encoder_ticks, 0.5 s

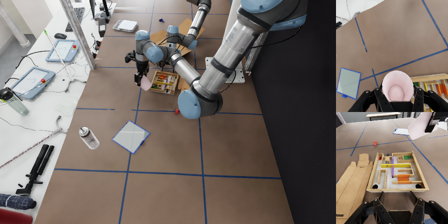R joints 24 -48 68 -30 106 5, 414 62 13, 11 58 -81, 98 -18 0, 79. L joints -45 -127 -91 -86 -109 -33, 573 253 117, 12 13 -98, -36 -92 -17, 75. Camera 372 1111 1020, 2 -57 -82, -100 -3 -1
2320,1502,2818,1711,3258,2107,79,1537,598,1016,1072,807,1676,75

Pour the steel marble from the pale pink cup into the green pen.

2320,1502,2818,1711,3258,2107,80,1538,608,1009,1048,819,1658,35
